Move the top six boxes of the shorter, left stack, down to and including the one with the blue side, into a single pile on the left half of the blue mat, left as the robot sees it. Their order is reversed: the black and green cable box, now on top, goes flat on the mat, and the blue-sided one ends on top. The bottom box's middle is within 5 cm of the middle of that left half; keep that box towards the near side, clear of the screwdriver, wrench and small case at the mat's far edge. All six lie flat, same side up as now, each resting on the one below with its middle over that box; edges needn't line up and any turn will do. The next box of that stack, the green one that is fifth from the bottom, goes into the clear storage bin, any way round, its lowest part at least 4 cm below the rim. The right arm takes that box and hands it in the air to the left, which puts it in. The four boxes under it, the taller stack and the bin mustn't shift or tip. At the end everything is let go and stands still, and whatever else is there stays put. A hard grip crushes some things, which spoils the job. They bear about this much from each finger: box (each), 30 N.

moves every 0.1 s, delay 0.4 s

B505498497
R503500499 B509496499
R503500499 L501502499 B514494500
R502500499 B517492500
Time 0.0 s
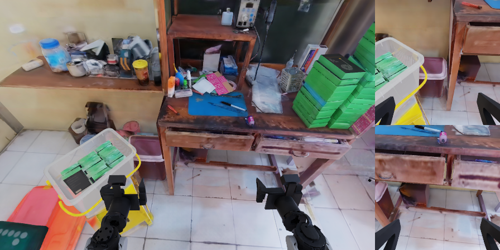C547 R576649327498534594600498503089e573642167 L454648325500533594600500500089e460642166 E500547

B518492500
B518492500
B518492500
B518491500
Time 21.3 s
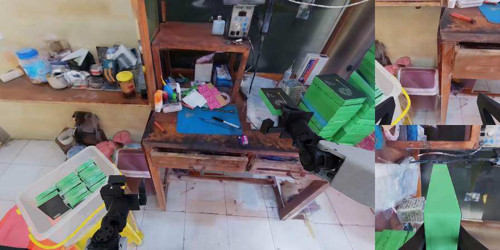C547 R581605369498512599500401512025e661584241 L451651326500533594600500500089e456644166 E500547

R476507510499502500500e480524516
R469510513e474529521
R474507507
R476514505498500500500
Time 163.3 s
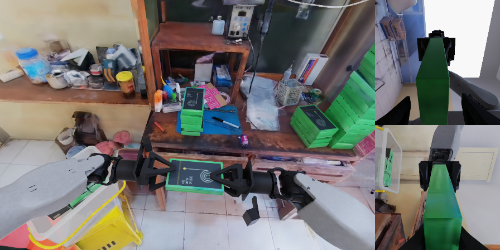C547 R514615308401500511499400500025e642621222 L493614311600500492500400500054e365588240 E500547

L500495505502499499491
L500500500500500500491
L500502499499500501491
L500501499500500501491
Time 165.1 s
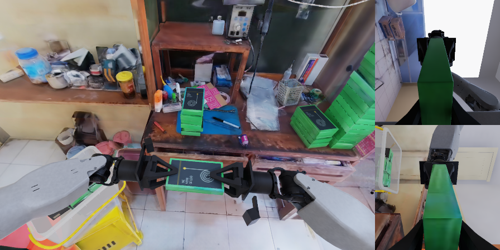C547 R514615308401500511500400500046e642621222 L494614311600500492500400500025e365588241 E500547

hold
R505499499 L493500500
R510500499 L486500501
R517501498 L473501502
R523501497e523474498 L464502504499499502500
R522503497e524471499 L464503504499498503500
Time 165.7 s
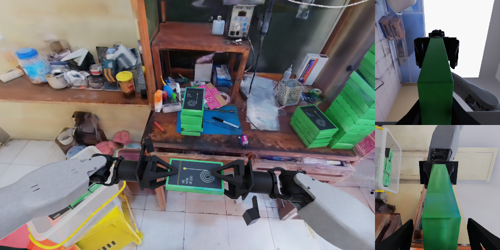C547 R514615308401500511500400499060e642621222 L493614311600499492499400501025e365587240 E500547

R518504499 L465507502498495507500
R513500500 L464509500497493511500
R508500499 L469506499497494510500e487470483
R505500500e508487504 L468507500496493512500
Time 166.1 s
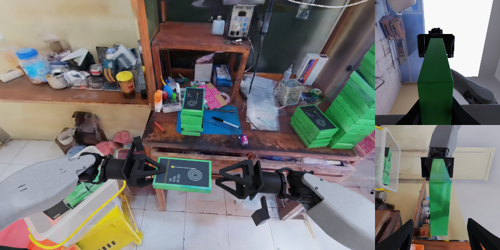C547 R520615307401499511501400499060e647616220 L484614312600500492500400501025e362583237 E500547

R502501499e508487506 L466506503496492514500
L476498503498494508500
R502498503 L472504501498494511500
R501498502 L468509500498493513500
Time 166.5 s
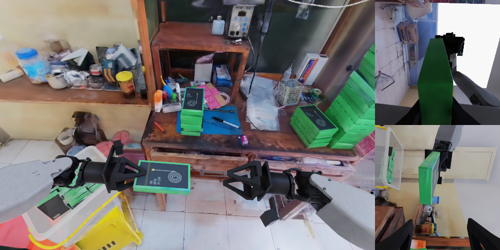C547 R525615307401500511500400499060e652610220 L470619312599514500514401506025e357573229 E500547

R500497501 L479500500496494509500
R500497500e497473502 L487493502497496505500
R499499498e498471503 L482498501496494508500
L473503499495492512500
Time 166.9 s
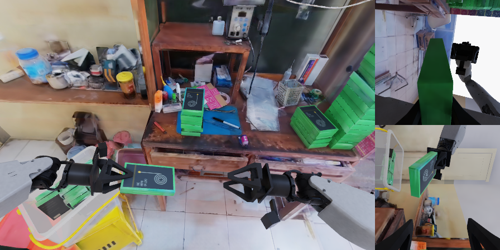C547 R525615307401500511500400499060e653606221 L460623312595529508529405511025e354564224 E500547

R503497506 L476502498495494510500
L471501500495493511500
R497504496 L468504499497493513500
R499506496e495474504 L480500498495494509500
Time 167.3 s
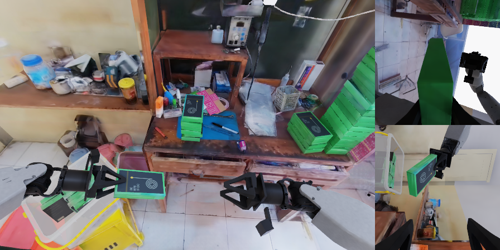C547 R527627306400500509500400501060e655611223 L455635314590540515538409516025e358565221 E500547

R500506498e495471505 L489497499496496504500e502476502
R502506501e492470503 L483502498494493508500e502473502
R503496506e490471502 L472504501494491513500
R499498501e489472503 L476496507496492510500
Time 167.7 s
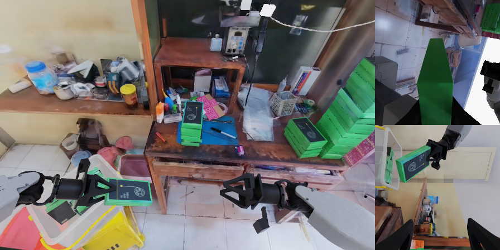C547 R531634311401499510501400500060e657614227 L447648316581555520551417523025e361564222 E500547

R498502496e488472502 L474501501494492511500
R499505497e488473502 L467513492491490514500
R500504499e487473503 L473514491491491511500
R500503499e490479503 L467516494491489514500e504494489
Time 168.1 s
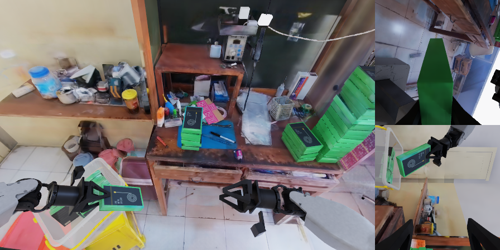C547 R526643312400500509500400499060e651614229 L433658316572564525557424530025e356564219 E500547

Re494485503 L457523494492488518500e505506482
R500504498 L460527493491488516500e511538463
R500508498 L464532492491488514500e511547463
R501509499 L463534489491488514500e511548462
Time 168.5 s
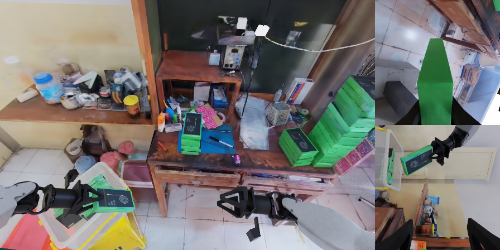C547 R525650310400500510500400500060e647614228 L424663316564572526563431536025e354563219 E500547

R499504498e503497506 L448538487489485519500e513554454
Re506498507 L432542488489481525500e514559450
L434541486489482523500e515559449
R502503503 L436537484489483521500e516557448
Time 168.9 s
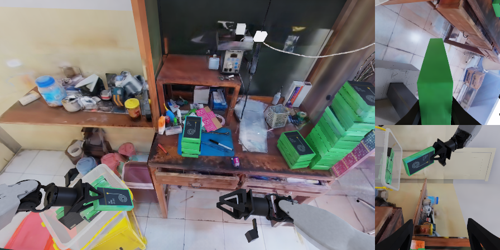C547 R526657309400500510499400500060e647617228 L424668316560575527565434538025e356569217 E500547

R501504501 L435533483490483520500e516554447
R500503499 L422534483489480525500e516550448
L426531481490481523500e517549449
Re505497507 L433528480490483520500e517547450
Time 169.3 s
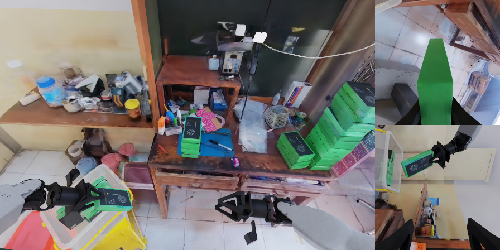C547 R525658308400500509500400500060e648617229 L423671317555579527568439541025e358574215 E500547

Re505497507 L426528479490481522500e516542455
R502500502 L435525479491484519500e515538460
R502499503 L445522479492486516500e513532466
R500502499 L447522481492486516500e510525475
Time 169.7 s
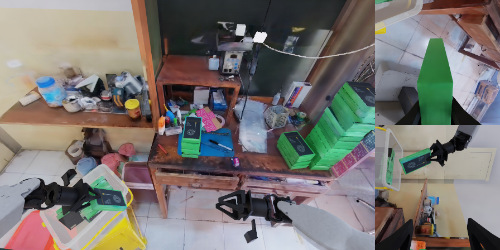C547 R525658309400500509500400500060e648616230 L417674318545585528571447546025e360582210 E500547

R499502498 L452522484492487517500e507517487
R499502499 L473516490495493510500
L480508499497495508500
Re504498506 L474506503497493511500
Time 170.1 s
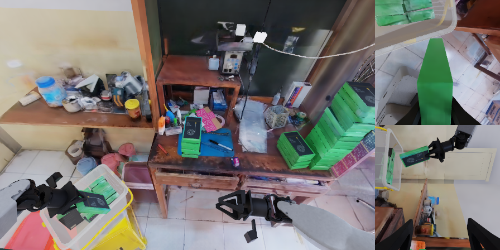C547 R525658309400500509500400499060e648615231 L400678316525593527572464559025e363590203 E500547

Re504498506 L473505504498493511500
L480505502498495508500
L483505500498496507500
R500502499 L486505500498497506500e497499506
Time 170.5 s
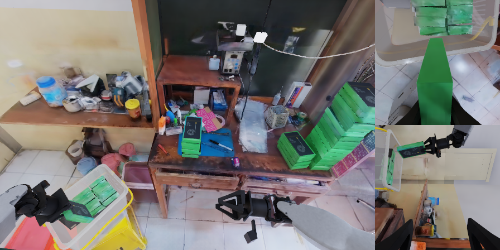C547 R525658308400500509500400500060e649615231 L388685312506598521569481570025e365593201 E500547

R500502498 L489504501499497504500e496497506
L489502501499498504500
L488499503499498504500
L491501502499498504500
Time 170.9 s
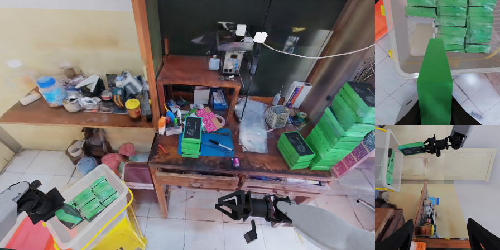C547 R525658309400500509500400499060e649614232 L379687312493598517565491575025e365594203 E500547

L492503500499498504500
L492503499499498503500e496496505
Re503499505 L495502500e495494505
Re503499505 L496500501
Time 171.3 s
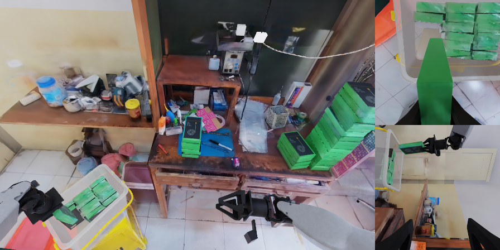C547 R525658309400501509499400499060e649614233 L376687312488598515563496578025e365594204 E500547

L495497504
L498499502
R499502499
R499503498
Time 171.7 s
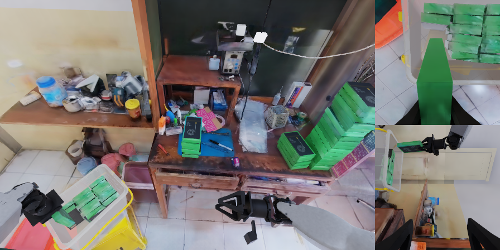C547 R525659308400500509500400500060e649614233 L374689311484598513562499579025e365593205 E500547

hold
hold
L497507501499500499500
L495514502497500498500
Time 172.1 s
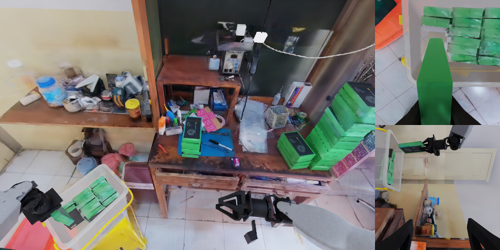C547 R525658309400500509500400500060e650613233 L373689312484598514562499579025e365593206 E500547

L492525505495500495500
L494534506493500492500
L494533507494500492500
L496532508496500493500
L497535507496500494500
L495537507496500495500
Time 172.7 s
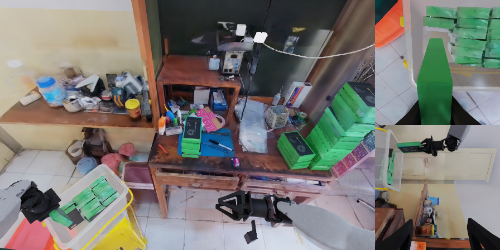C547 R525659308400500509500400500060e650613233 L369695312488599509562501578025e367597208 E500547

L501527505498500496500
L505527504e510513513
L505532503e512514513
L498537501
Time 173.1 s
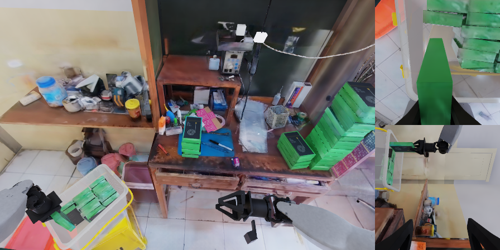C547 R525658308400500509500400500060e650613233 L365708313496600501562502579025e373608214 E500547

L504526503
L508528502
L507534502
L503539500
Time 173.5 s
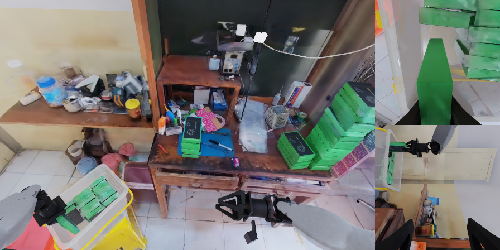C547 R525658309400500509500400500060e650613233 L364720314498600500562502579025e378614219 E500547

L507526500
L508522502
L505525503e511508517
L500523502e510506518
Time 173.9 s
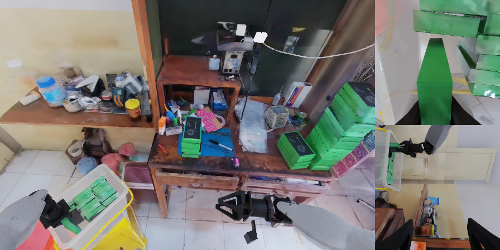C547 R525658309400500509500400500060e650613233 L363731314498600501562501579025e383619224 E500547

L502517503
L504514505
L505514504
L505510501499500500519
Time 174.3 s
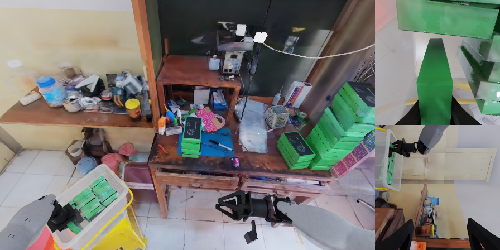C547 R525658309400500509500400500060e650613233 L365742313499600500562501578025e388623229 E500547

L505505500499500500519
L504503500500501499512
L503502500
L503502500
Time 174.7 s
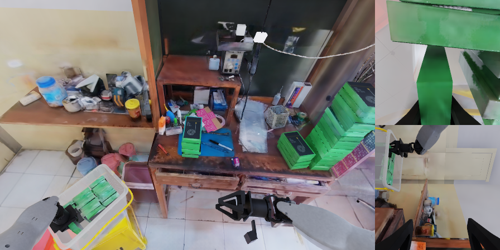C547 R525658309400500509500400500060e650613233 L364746314498600500561501579028e391625233 E500547

L504502499
L502502499
L501497499
L501492500
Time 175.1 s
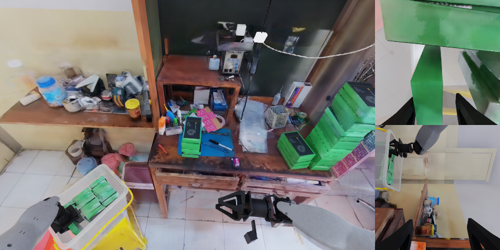C547 R525658309400500509500400500060e650613233 L365747315499600500561500579043e392626233 E500547

L502479501
L497468498
L494457497
L493452497
L495456498
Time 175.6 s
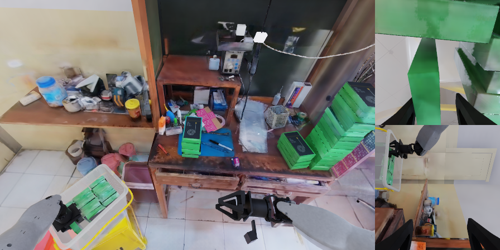C547 R525658309400500509500400500060e650613233 L367744316500600500563500578043e390624232 E500547

L495461498
L497474497
L498485497
L498494498
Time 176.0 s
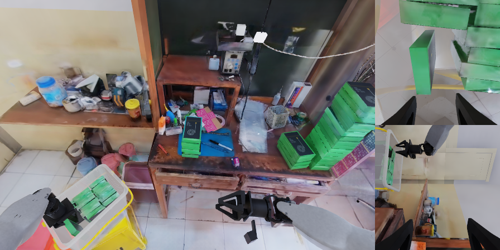C547 R525658309400500509500400500060e650613233 L367727316500600500562500578043e381617224 E500547

hold
hold
hold
hold
